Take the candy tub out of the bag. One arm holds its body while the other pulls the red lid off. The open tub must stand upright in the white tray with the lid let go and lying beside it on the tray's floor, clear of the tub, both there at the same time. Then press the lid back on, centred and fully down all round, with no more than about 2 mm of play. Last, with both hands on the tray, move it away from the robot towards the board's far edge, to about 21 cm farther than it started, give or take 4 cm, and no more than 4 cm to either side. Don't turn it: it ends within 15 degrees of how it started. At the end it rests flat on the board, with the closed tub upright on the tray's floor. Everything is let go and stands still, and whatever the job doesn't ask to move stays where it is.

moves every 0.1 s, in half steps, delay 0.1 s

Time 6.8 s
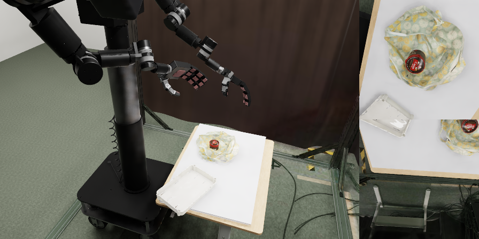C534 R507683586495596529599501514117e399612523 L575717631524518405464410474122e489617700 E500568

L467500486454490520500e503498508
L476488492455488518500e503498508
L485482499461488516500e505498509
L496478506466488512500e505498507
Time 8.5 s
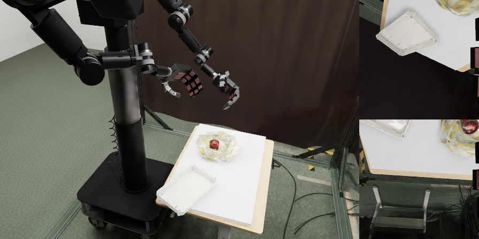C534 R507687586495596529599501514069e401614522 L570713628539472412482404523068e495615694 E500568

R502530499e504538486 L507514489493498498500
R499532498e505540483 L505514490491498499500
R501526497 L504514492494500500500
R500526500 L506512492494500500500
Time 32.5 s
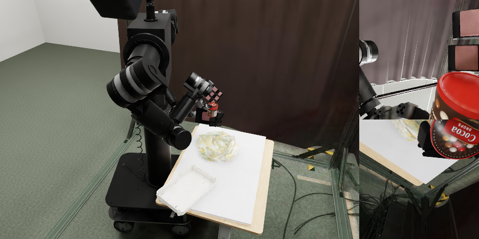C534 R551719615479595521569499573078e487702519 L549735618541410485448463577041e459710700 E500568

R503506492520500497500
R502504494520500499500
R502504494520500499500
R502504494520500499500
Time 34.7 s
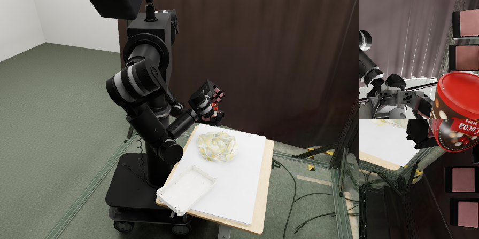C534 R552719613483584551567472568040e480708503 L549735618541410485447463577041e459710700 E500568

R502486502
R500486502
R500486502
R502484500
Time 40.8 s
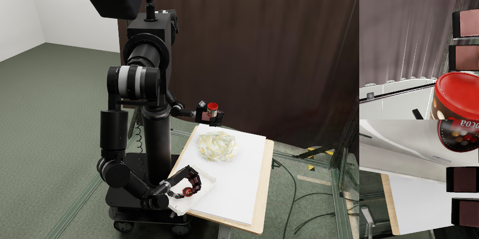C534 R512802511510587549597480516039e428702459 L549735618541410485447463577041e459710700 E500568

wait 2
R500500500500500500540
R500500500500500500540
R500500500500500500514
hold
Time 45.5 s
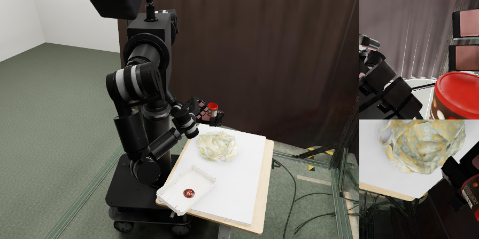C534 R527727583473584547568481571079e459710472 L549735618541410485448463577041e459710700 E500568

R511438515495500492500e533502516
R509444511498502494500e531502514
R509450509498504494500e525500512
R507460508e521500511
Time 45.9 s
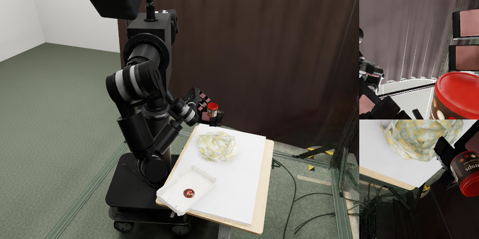C534 R529717586477586546568481571078e465711475 L549735618541410485448463577041e459710700 E500568

R504472506e515500509
R502484502500502498500e508500503
R502494500e502500500
hold
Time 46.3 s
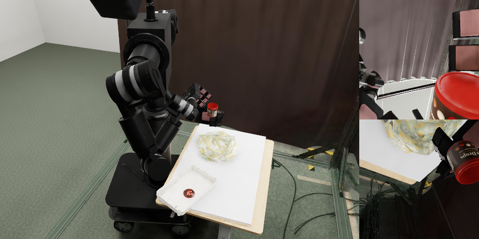C534 R529711586479587545569480570079e468711477 L549735618541410485448463577041e459710700 E500568

hold
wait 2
R511502519e509502517
R534504564502502500500e532504558
R554504613504502502500e553500601
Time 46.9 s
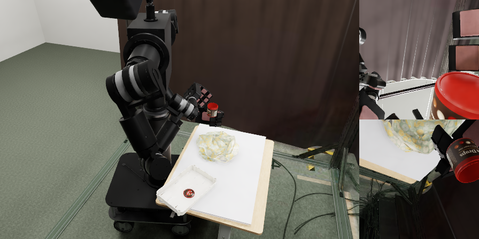C534 R532712590479587546569480569079e470710481 L549735618541410485448463577041e459710700 E500568

R552504641502498502500e560490622
R535500636498496498500e552484617
R516496593e533486578
R503496538e512494531
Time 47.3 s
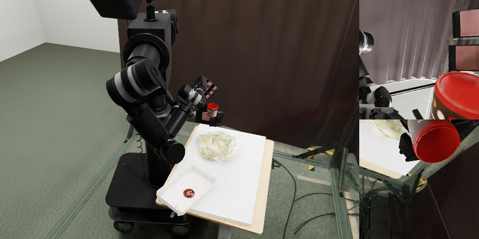C534 R541713616479587546569480570079e480709501 L549735618541410485447463576041e459710700 E500568

R501500508
hold
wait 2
R521522491e511500489
R560556472e530496470
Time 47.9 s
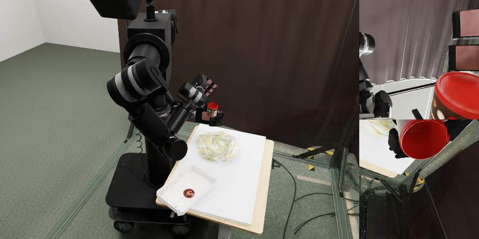C534 R542713619479587545568479570079e483708504 L549735618541410485447463576041e458710700 E500568

R570560464e534494468
R539530478e517496485
R508506496
hold
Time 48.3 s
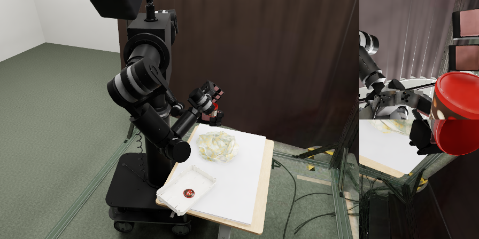C534 R552721614479587545568480570079e487707500 L549735618541410485447463576041e459710700 E500568

hold
hold
R500502502500500500474
R502502504500500500474
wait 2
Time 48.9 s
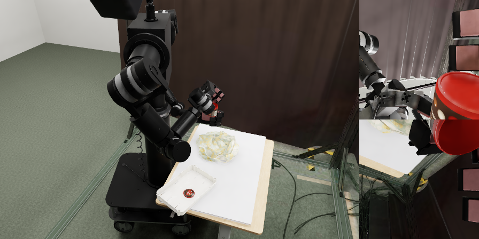C534 R552721614479587545568480570053e487707500 L549735618541410485447463576041e459710700 E500568

hold
hold
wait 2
L500500498500500500540
L500500498500500500540
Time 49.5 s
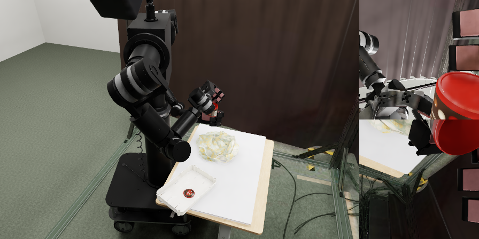C534 R552721614479587545568480570053e487707500 L549735618541410485447463576054e459710700 E500568

L500500500500500500522
L500500500500500500508
hold
hold
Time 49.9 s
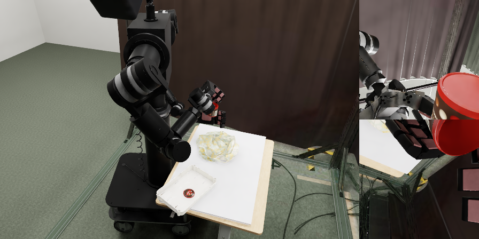C534 R552721614479587545568480570053e487707500 L549735618541410485447463576089e458710700 E500568

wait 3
L498502502
L498502504
L496502504
L496500504
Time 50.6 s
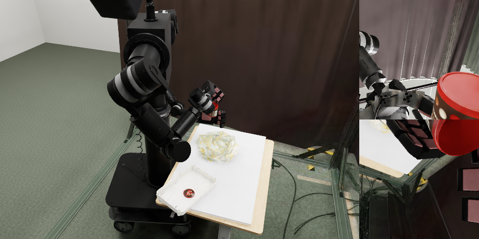C534 R552721614479587545568480570053e487707500 L549735618541410485447463576088e458710700 E500568

L496500504
hold
hold
hold
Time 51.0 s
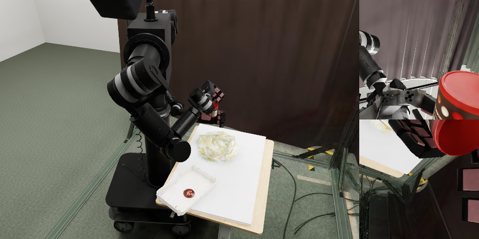C534 R552721614479587545568480570053e487707500 L548735619541410485447463576088e458710702 E500568

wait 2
L538502538e522508527
L611494609e555514579
L622484623e560512588
L562488564e531504546
L513498513
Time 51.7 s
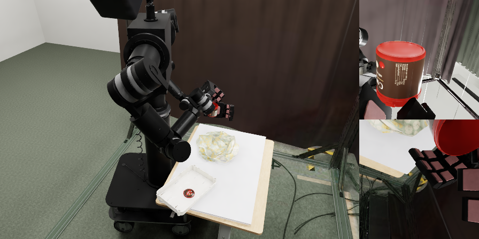C534 R552721614479587545568480570053e487707500 L566733637542410485447463576088e465712713 E500568

hold
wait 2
R498504496e496502496
R495512490504502500500e487506489
R495526480506504502500e473512478
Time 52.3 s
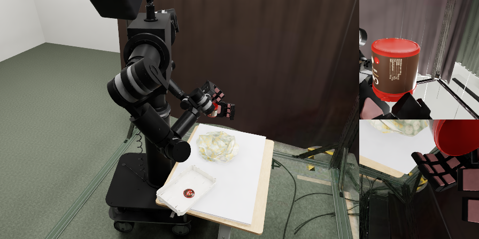C534 R552722614479586546568479570053e486707499 L567733638541410485447463576088e466712715 E500568

R492542470508506504500e462514468
R489550459512508503500e447516457
R485560445512512503500e435516450
R484568431512518503500e426514444
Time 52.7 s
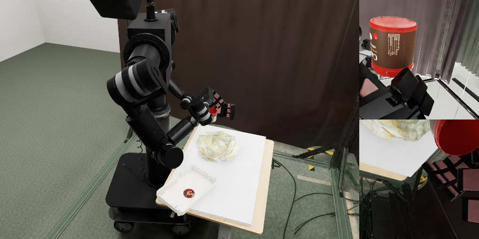C534 R550730607482582554572474565053e477710492 L567733638541410485447463576088e466712715 E500568

R483576417510522503500e418510439
R480582403508524506500e414504437
R477584391504528506500e412496435
R475586379500532506500e410490435
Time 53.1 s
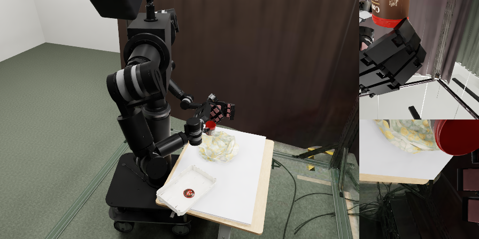C534 R547745589491578562582470549053e460711480 L567733638541410485447463576088e466712715 E500568

R468586372496532504500e412484435
R462584368490530505500e416478439
R458580368488528507500e424474444
R456572376488526507500e433472450
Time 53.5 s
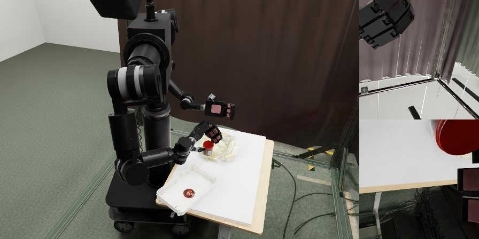C534 R541762561504580559592473530053e442708467 L567733638541410485447463576088e466712715 E500568

R457562388486522505500e443472457
R462548406486518505500e454474465
R470534430490512505500e466480474
R481520459494506502500e481488485
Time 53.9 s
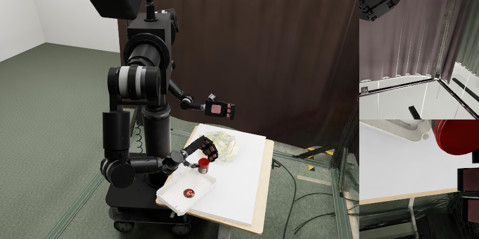C534 R533774538510586550596479517053e431702458 L567733638541410485447463576088e466712715 E500568

R493508484e494496494
R498502498
hold
hold
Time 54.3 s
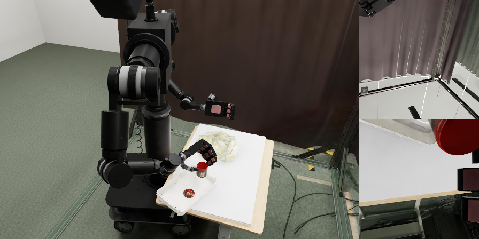C534 R532775536510587549597480516053e429701458 L567733637541410485447463576088e466712715 E500568

hold
R502520498e503506512
R504560496494500498500e508518538
R500584498492502497500e513524555
R494568502e513520545
R496530502e507508522
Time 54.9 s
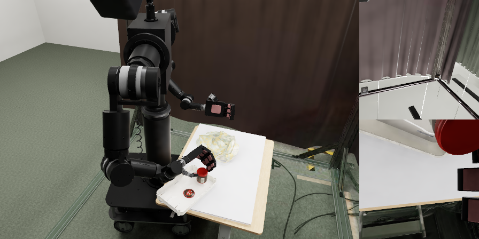C534 R532787535512588545596478517053e431704464 L567733637541410485447463576088e466712715 E500568

R500506502
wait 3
R500502500
R500504500
R500506500
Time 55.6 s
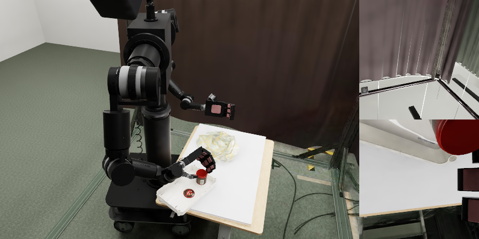C534 R531790536512588545596479517053e431705466 L567733637541410485447463576088e466712715 E500568

R500506500
R500506500
R502506500
R502506500
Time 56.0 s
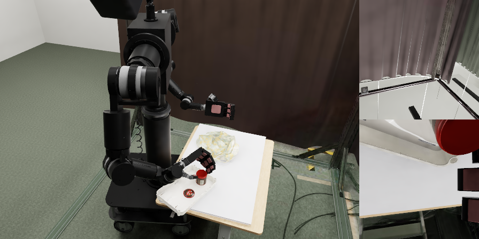C534 R531791536512588545596479517053e432705467 L567733637541410485447463576088e466712715 E500568

hold
hold
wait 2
R498500498500500498523
R496500498500500498523
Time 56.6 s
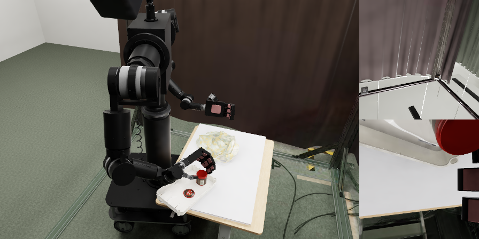C534 R532791535512588545596478517060e432705467 L567733637541410485447463576088e466712715 E500568

R496502498500500500507
R496502498
hold
hold
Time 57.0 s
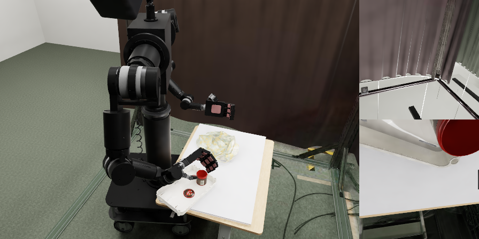C534 R531791535512588545596478517075e431705467 L567733637541410485447463576088e466712715 E500568

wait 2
R500488500
R500476500
R500474498
R500474498
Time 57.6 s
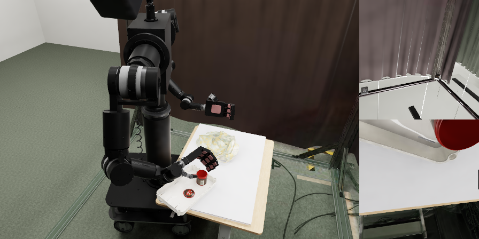C534 R531788535513588545596478516075e430704465 L567733637541410485447463576088e466712715 E500568

R498472500
R498472500
R500482500
R500494500
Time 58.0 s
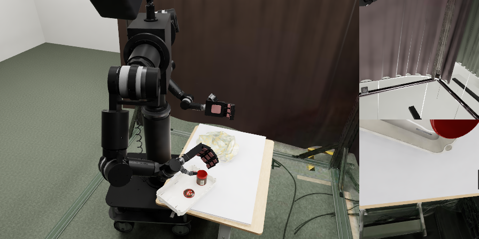C534 R531782535513588545596478517075e428703462 L567733637541410485447463576088e466712715 E500568

hold
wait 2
R474506474502498502500e483488483
R421510415504498506500e447460455
R388506369506502506500e422436437
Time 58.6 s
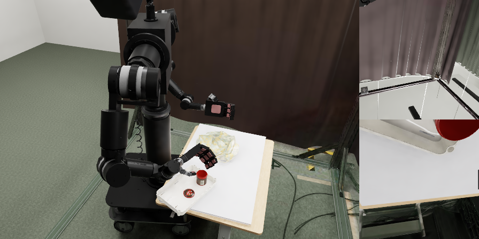C534 R526782531511588547596478518075e426700459 L567733638541410485447463576088e466712715 E500568

R409496387e439444450
R461498448e473474478
R491500489
hold
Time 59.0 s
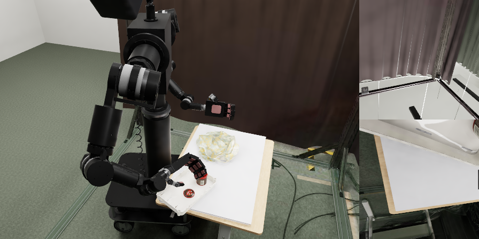C534 R512782513510587548597480516075e415692451 L567733637541410485448463577088e467712714 E500568

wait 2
R502510500e506506504
R504536496e517518515
R504560496e530532530
R504572500e537538538
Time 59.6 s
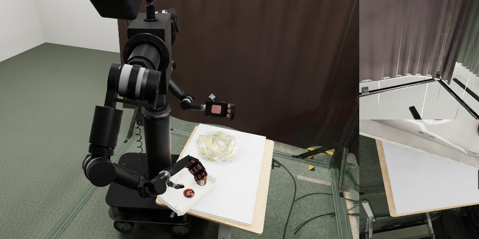C534 R512787512511587548597480516075e417694453 L567733637541410485448463577088e467712714 E500568

R502570504e541538539
R500558506e536530534
R498534506e524520522
R500514504e511508509
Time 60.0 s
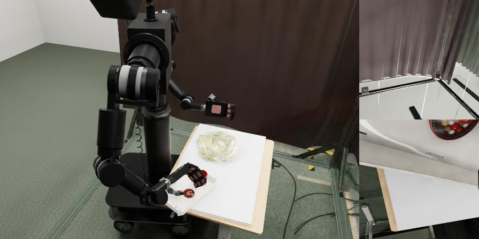C534 R512800513510587548597480516075e424700460 L567733637541410485448463577088e467712715 E500568

hold
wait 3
R500502500
R500506498
R502506498
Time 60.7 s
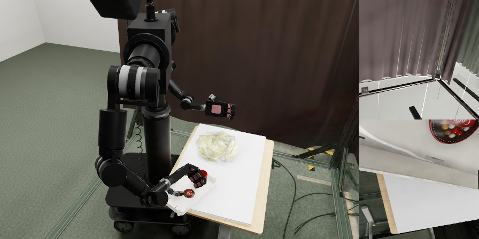C534 R512801513510587548597480516075e426701461 L567733637541410485448463577088e467712715 E500568

R502506498
R500506500
R500506500
R500506498
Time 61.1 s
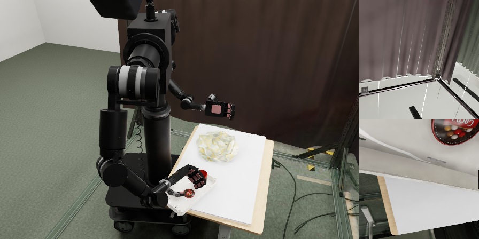C534 R512802513510587548597480516075e427702462 L567733637541410485448463577088e467712715 E500568

R502506498
R502504498
R500504500
R500504500
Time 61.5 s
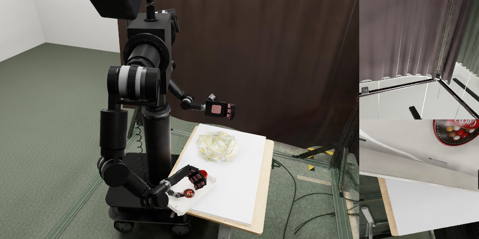C534 R512803513511587548597480516075e428702462 L567733637541410485448463577088e467712715 E500568

R502504502
R502506502
R502506500
R500504500
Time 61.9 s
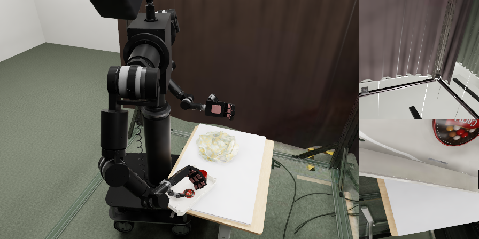C534 R513803513511587548597479516075e428703463 L567733637541410485448463577088e467712715 E500568

hold
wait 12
R498502502500500500486
R498502502500500500486
hold
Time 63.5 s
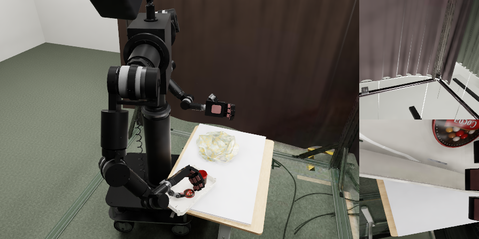C534 R513804513511587548597479515061e429703463 L567733637541410485448463577088e467712715 E500568

hold
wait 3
R500490500
R500478500
R500472500
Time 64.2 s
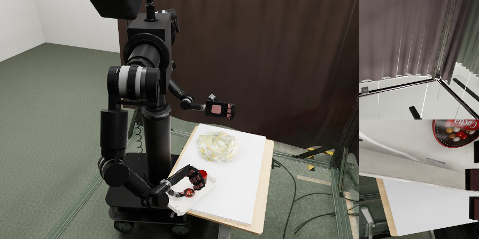C534 R513801513511587549597480515061e427702461 L567733637541410485448463577088e467712715 E500568

R500472500
R500472498
R500472498
R498472500
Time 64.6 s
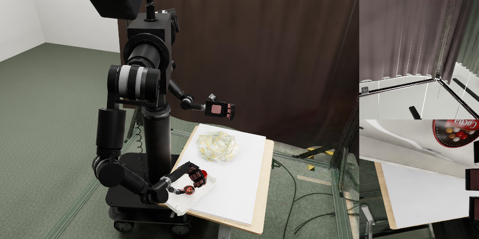C534 R513796513511587549597480515061e423699458 L567733637541410485448463577088e467712715 E500568

R498476500
R500476498
R500472498
R500472500
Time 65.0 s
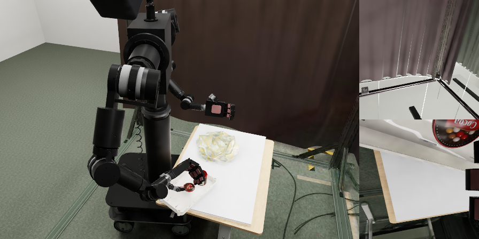C534 R513790513511587549597480515061e420696455 L567733637541410485448463577088e467712715 E500568

R500472500
R500472498
R500474498
R500474500
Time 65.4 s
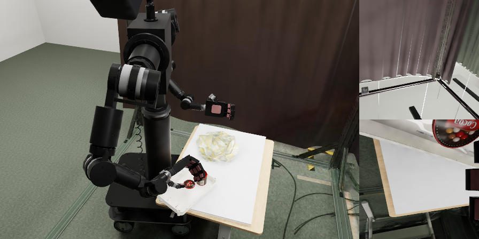C534 R513784513511587549597480516061e417693452 L567733637541410485448463577088e467712715 E500568

R500474500
R500486498
hold
hold
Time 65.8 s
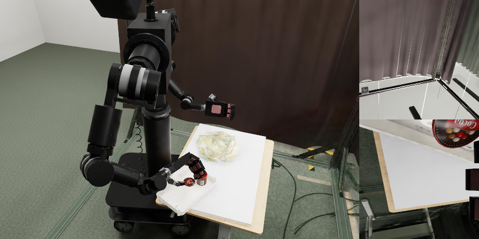C534 R513780513511587548597480516061e416692450 L567733637541410485448463577088e467712714 E500568

hold
R507506522e507510510
R525514575500500502500e522532535
R547512631e538552562
R561498658e551558577
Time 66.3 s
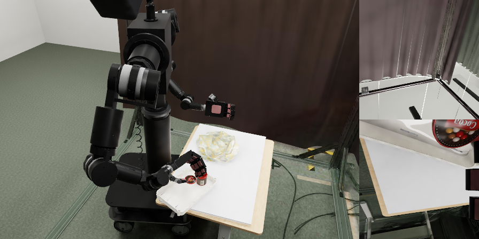C534 R516783524510587548597481515061e418695455 L567733637541410485448463577088e467712714 E500568

R560484648e551550573
R541482602e535532550
R517488541e515512521
R505496508
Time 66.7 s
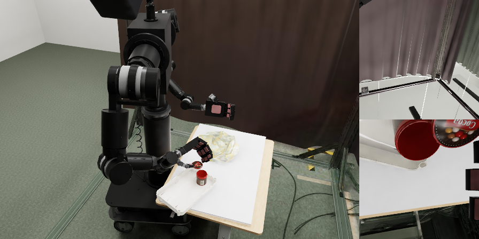C534 R526781548510587548597481516061e427704467 L567733637541410485447463576088e467712714 E500568

hold
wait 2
R512510473e507500492
R537522423e524500470
R542522411e528498464
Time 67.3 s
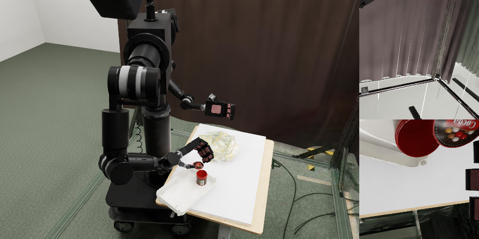C534 R528782545509587549597480516061e428704466 L567733637541410485447463576088e466712715 E500568

R523510452e515500481
R505502488
hold
hold
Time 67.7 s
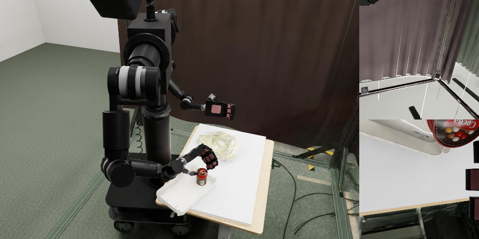C534 R532784536510587548597480516061e431704462 L567733637541410485447463576088e466712715 E500568

hold
R502504502
R502508502
R502506500
R500506500
R500506500
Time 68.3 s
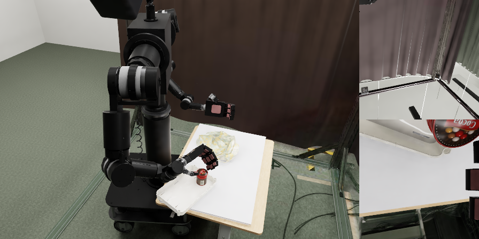C534 R533785536510587548597480516061e432704463 L567733637541410485447463576088e466712715 E500568

R500506500
R500506500
R500506500
R500506500
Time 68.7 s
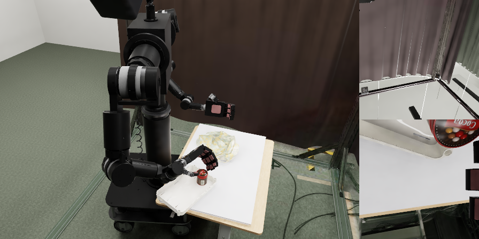C534 R532786536510587548597480516061e432704463 L567733637541410485447463576088e466712715 E500568

R500506500
R500506500
R500506500
R500506500
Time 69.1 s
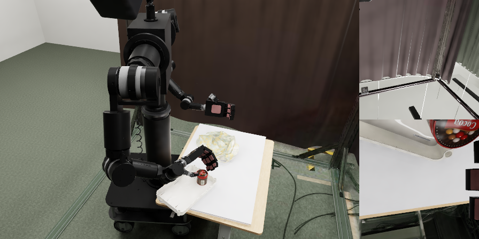C534 R533787536510587549597480516061e432705464 L567733637541410485447463576088e466712715 E500568

R500506500
R500506498
R500506498
R500506500
